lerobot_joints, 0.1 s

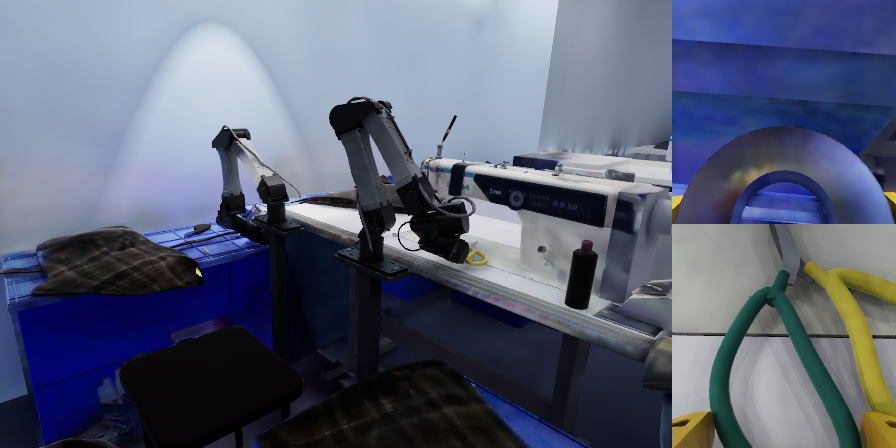R joints -70 70 13 -17 -51 -64, 179 -341 28, 80 10 -60, 7 -99 -8, 59. L joints 95 143 46 3 57 91, 111 495 -136, 83 5 -55, 8 -100 4, 73. Camera -728 -972 410, 61 74 -28, 77 -63 1
{"right_j1.pos": -70.5, "right_j2.pos": 70.3, "right_j3.pos": 13.4, "right_j4.pos": -17.2, "right_j5.pos": -51.1, "right_j6.pos": -63.9, "right_grip.pos": 63, "left_j1.pos": 95.4, "left_j2.pos": 142.9, "left_j3.pos": 46.5, "left_j4.pos": 2.7, "left_j5.pos": 57.0, "left_j6.pos": 91.4, "left_grip.pos": 78}

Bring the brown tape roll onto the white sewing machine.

{"right_j1.pos": -79.7, "right_j2.pos": 72.4, "right_j3.pos": 20.4, "right_j4.pos": -26.8, "right_j5.pos": -55.3, "right_j6.pos": -79.7, "right_grip.pos": 39, "left_j1.pos": 97.8, "left_j2.pos": 132.9, "left_j3.pos": 46.5, "left_j4.pos": -9.5, "left_j5.pos": 55.8, "left_j6.pos": 95.8, "left_grip.pos": 62}
